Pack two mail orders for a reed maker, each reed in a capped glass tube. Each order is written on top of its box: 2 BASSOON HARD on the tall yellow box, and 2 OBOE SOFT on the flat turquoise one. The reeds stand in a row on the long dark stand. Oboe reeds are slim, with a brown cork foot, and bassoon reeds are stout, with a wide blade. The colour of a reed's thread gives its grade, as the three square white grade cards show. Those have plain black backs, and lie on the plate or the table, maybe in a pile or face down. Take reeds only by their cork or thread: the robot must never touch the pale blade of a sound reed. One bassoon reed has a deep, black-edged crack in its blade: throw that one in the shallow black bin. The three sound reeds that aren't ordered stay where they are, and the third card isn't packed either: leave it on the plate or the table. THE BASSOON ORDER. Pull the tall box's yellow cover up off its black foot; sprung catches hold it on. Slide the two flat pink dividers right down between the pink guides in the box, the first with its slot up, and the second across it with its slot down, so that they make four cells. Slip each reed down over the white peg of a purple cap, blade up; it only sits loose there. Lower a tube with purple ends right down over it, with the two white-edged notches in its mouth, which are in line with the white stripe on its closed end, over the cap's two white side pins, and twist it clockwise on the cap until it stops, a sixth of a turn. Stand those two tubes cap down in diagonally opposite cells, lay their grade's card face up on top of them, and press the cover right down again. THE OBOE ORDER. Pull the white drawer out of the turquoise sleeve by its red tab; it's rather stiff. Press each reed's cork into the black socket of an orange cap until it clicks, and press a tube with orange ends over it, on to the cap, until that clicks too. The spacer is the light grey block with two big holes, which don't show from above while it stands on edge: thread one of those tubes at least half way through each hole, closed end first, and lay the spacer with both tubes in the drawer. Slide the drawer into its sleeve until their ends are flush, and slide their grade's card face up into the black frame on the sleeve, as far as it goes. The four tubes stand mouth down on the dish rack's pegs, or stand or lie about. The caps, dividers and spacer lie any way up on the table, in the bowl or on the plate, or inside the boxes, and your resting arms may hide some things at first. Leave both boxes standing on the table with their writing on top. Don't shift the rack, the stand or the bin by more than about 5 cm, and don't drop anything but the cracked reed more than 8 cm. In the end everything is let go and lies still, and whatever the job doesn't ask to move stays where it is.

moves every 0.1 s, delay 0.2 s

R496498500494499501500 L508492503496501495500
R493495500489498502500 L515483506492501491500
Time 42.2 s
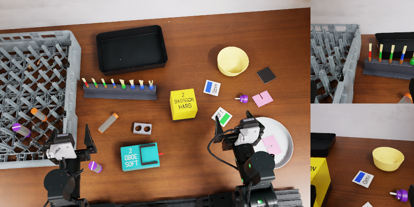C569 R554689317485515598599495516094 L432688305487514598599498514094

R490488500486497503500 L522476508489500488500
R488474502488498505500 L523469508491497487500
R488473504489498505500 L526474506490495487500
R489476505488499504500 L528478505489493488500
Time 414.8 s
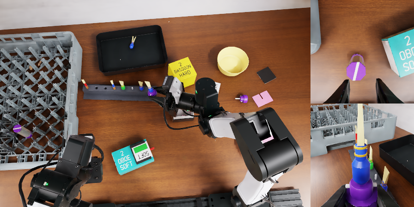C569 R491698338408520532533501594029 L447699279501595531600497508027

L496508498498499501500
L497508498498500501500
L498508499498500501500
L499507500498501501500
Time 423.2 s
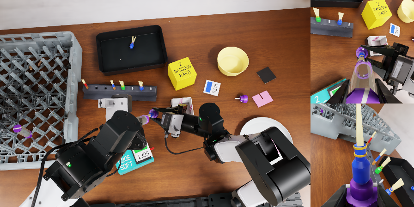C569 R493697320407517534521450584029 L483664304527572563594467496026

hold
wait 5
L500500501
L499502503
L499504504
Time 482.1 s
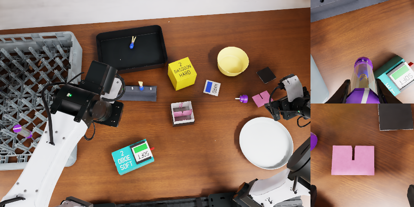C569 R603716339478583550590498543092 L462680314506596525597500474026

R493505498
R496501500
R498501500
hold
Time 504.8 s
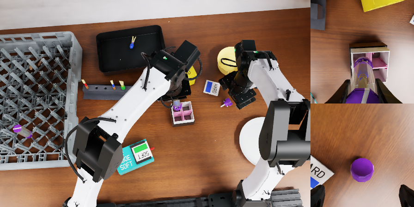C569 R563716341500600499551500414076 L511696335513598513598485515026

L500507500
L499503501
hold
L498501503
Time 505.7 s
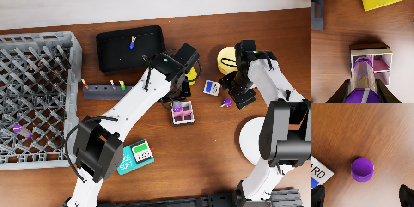C569 R563716341500600499551500414076 L511699335513598512598485515026

L501501500508499508490
L501502499508500509490
L500501500508500510490
L500502500509501510490
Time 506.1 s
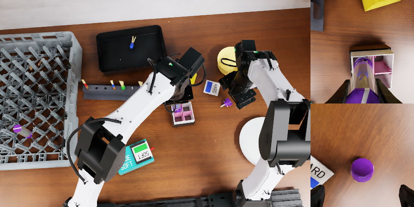C569 R563716341500600499551500414076 L513700334507598517599490513026

L500503501508501509490
L499506502506501507490
L498507503505502506490
L497509503504502505490
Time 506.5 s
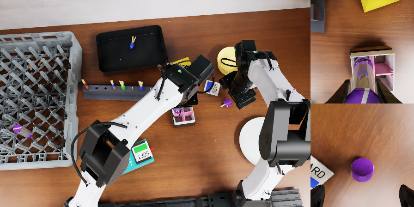C569 R563716341500600499551500414076 L514701333501597523599497510026

L497510502503503504490
L497510502502505503490
L498508502502505503490
L497507502502506503490
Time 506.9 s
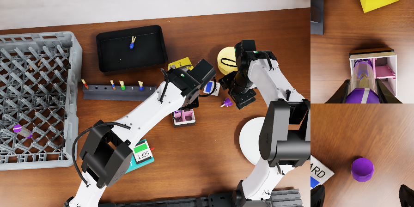C569 R563716341499600499551500414076 L514704332500597525600498508026

L497507503502506502490
L497507502502506502490
L497502503502505502490
L497501503502504502490
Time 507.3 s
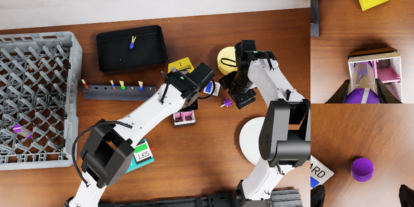C569 R563716341499600499551500414076 L515708332500597525600499504026

L497503504502505501490
L496505504502505501490
L496504502502504502490
L497502502501503502490
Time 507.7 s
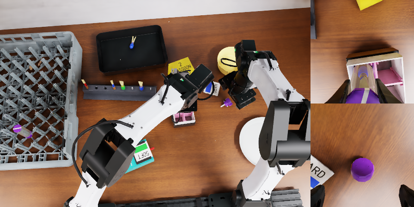C569 R563716341499600499551500414076 L515709333501597526600499500026

L497501502
L496501503
L496501503
L496501503
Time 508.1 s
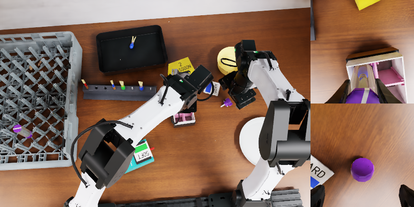C569 R563716341499600499551500414076 L515709332501597526600499499026

L497501502
L498501502
L498501502
L498501501
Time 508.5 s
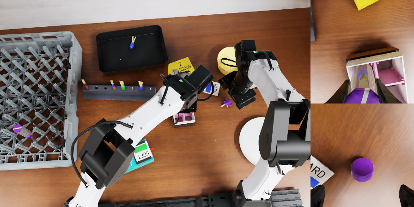C569 R563716341499600499551500414076 L515709332501597526600500497026

L498501501
L498501501
L499501501
hold
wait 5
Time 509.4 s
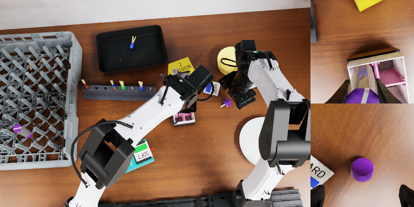C569 R563716341499600499551500414076 L514709333500596527600501497026

hold
R500500500500500500494 L500501500500500500514
R500500500500500500494 L500501500500500500512
R500500500500500500488 L500501500500500500510
R500500500500500500488
R500500500500500500488
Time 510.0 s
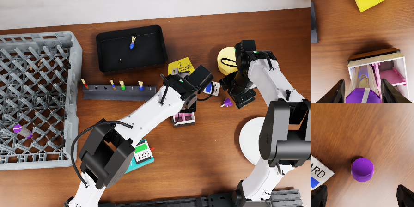C569 R563716341499600499551500414066 L514709333500596527600501497037

R500500500500500500488
R500500500500500500491
hold
hold
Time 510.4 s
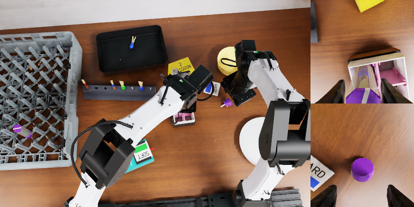C569 R563716341499600500551500414049 L514709333500596527600501497037

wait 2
L501487500
L503471501500500499500
L505469503
L508463507503500495500
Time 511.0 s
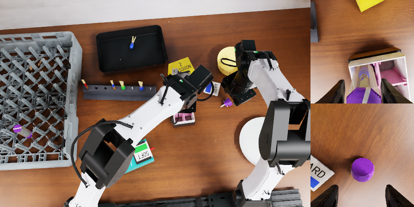C569 R563716341499600500551500414049 L513708332497597525600503497037

L505461502502500497500
L497465505507501496500
L491473508512502495500
R498498500 L476487506516504496500
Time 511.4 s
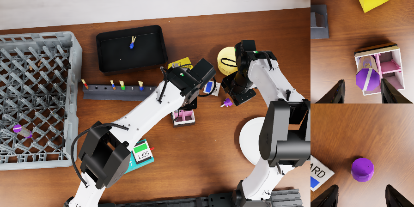C569 R563716341499600500551500414049 L514699333500596527600501497037

R496497501501500499500 L464496505519504498500
R495494502502500499500 L458506501518504501500
R495492502503500498500 L457514497516504504500
R494490502503500498500 L464514496512504505500
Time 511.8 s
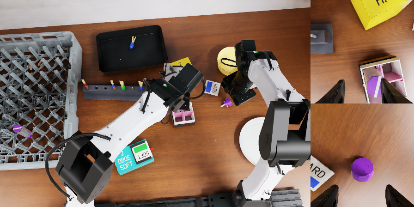C569 R563716341499600500551500414049 L506699335508589546600494494037

R491487502506500493500 L464515494511503506500
R489484502509500489500 L465515495512502505500
R489482500510500486500 L462517493512502506500
R494489494506501488500 L471511495508501506500
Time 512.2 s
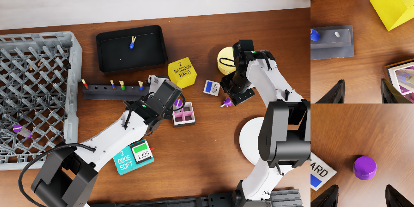C569 R561714343503600504551502414049 L495708333508582557600497491037

R497493491506503486500 L470509496510501506500
R497493490507503485500 L470507499515501503500
R496491489507503486500 L469507497513501504500
R501496490507503486500 L475500505514501504500
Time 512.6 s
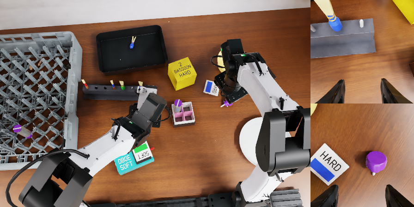C569 R558711343514598512551503414049 L486713332507573568600499490037

R506502490505504486500 L485490515516501501500
R507505488503503487500 L489487517515501500500
R507507490502502490500 L494493514509501501500
R507508492501502492500 L498498511504501502500
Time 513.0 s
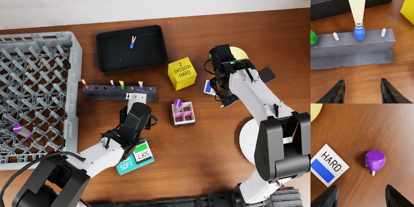C569 R557711342525595518549503413049 L480712336508560580600499490037

R507507492500501493500 L501501511502501502500
R506508492500501494500 L503502511502501501500
R505510491499500494500 L505498513
R505510491498500494500 L505497513503501500500
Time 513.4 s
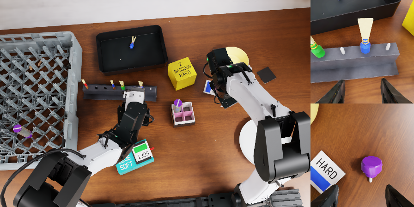C569 R559713342529594519548503412049 L479711338508556582599500490037

R505511491498500494500 L507494515503501499500
R504512491498500494500 L507493515503501498500
R504512490497500495500 L507493513503501498500
R503510490497500496500 L507494511502502499500
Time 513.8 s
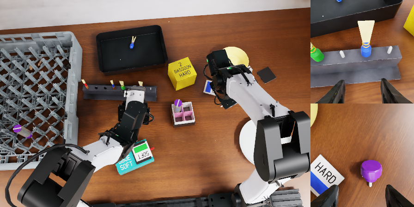C569 R560714342531593521547504412049 L479712340508555583600501490037

R502510490496499496500 L507495509
R502509490496499496500 L506495508
R502509490496499496500 L506495508
R502509490496499496500 L506495508
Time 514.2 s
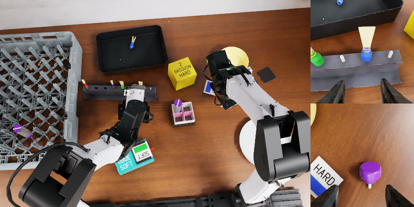C569 R560714342531593521547504412049 L479712341508554584600501490037

R501508492497499497500 L505496506
R500505495 L503499503
R500502497 L502500501
hold
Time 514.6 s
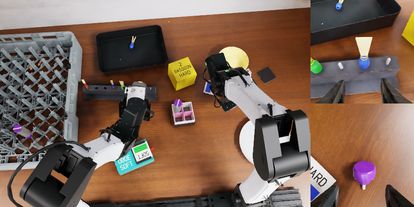C569 R560716340534592518548500412049 L481710343509553584599500489037

hold
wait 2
R500503501500501500500 L500502502500500500495
R501505502501501499500 L501503505500500500495
R502507502 L501504507
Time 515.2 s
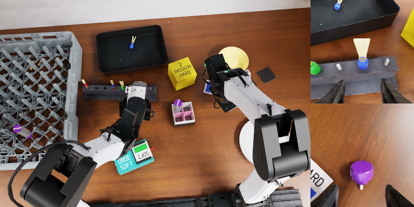C569 R561717339535592518548499412049 L481710343509553584599500489035

R503508501501501499500 L501503508
R503506501 L501500506
R504505501500502499500 L501500506
R506505502 L501500507
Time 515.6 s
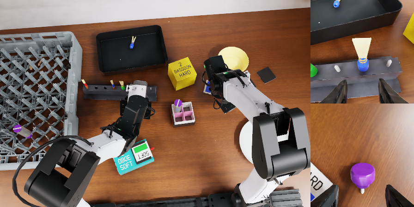C569 R561719340535592519548499412049 L481713345509554583599501489033

R507506502501503499500 L501501508
R509507502501503499500 L501501507
R510507501500503499500 L502501507
R509507501 L502501508
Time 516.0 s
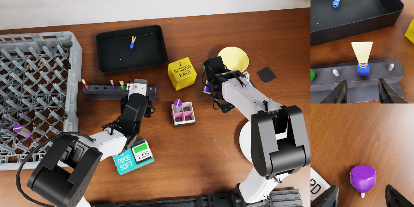C569 R561721340536591519547500412049 L481714347509554583599501489033

R510508502 L501502508
R510508502500501500500 L501502508
R510508501 L501502508
R508508501 L501502508
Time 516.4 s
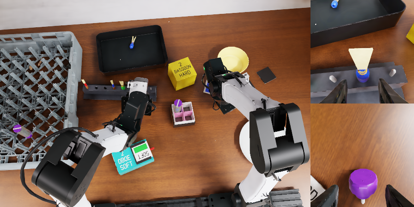C569 R562723341537591519546500411049 L481715349509554584599501489033

R506508502 L501502508
R505509502 L501502508
R505507501 L501501507
R505504501 L501500504
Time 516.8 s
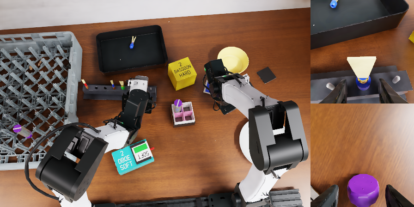C569 R563726341537591519546500411049 L482716351509554584599501489033

R505502501 L501499502
R505501501 L500498502
R505500501 L500498502
R505500501 L500498501
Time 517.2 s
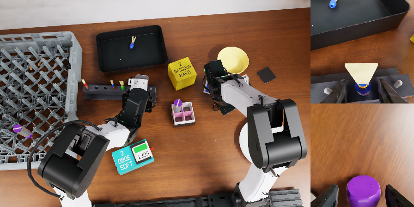C569 R563727341537591519546500411049 L482717352509554584599500489033

R504500501
R503500501
hold
hold
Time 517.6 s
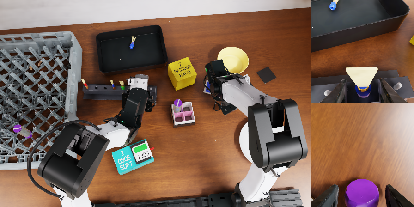C569 R564727341537591518546499411049 L482716352509553584599500489033

hold
hold
R499500501500500500460 L500501500500500500468
R499500501500500500460 L500501500500501500468
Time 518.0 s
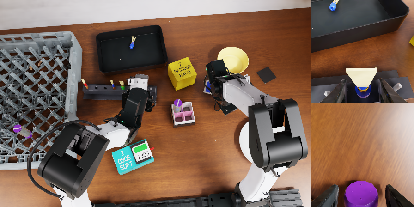C569 R564727341537591518546499411049 L482716352509553584599500489033

R499500501500500500472 L500501499500500500488
R499500501500500500471 L499501499500500500488
R499500501500500500471 L499501499500500500488
hold
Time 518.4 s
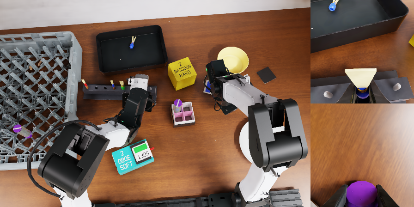C569 R564727341537591518546499411029 L482716353510553584599500489013

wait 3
L499502499
L499502499
L499502499
L499502499
L499502499
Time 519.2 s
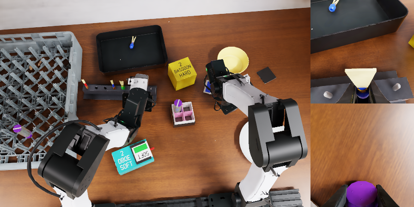C569 R564727342538591518546499411029 L482716353510553584599500488013

L499502499
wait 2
R499485504502500500490 L500495500
R499471509504500500490 L500489501500500500490
R499472511505500501490 L500488501
R492468508506500504490 L501485502
R485465501506499507490 L501483503
R478461496505500513490 L501480504
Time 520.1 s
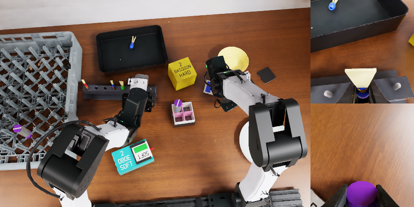C569 R564724342538591516546497411029 L482716352510554584599500488013

R471461494504500517490 L502478505503500498490
R466465491502500521490 L502475506503500498490
R463470490501500522490 L502473507504500498490
R461471489500500523490 L503468508505499498490
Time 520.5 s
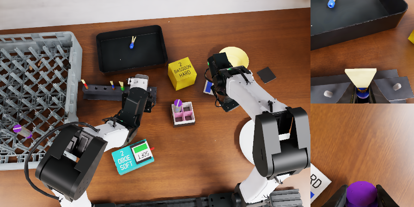C569 R559716338527596513546499411029 L482716351510556582599500487013

R459471490500501523490 L503464509505499498490
R457468491500501524490 L504455510506499497490
R456465492501501525490 L504447512508500496490
R455463492501501525490 L504441507509502493490
